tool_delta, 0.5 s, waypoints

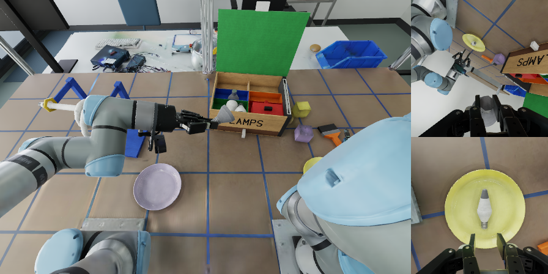R 518 655 267, 0 100 0, 20 0 98, 38. L 9 424 328, 93 35 12, -28 47 83, 23. Camera 750, -2 83 55, 100 2 0

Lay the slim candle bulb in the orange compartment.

R497501575500500501499 L500500500500500500477
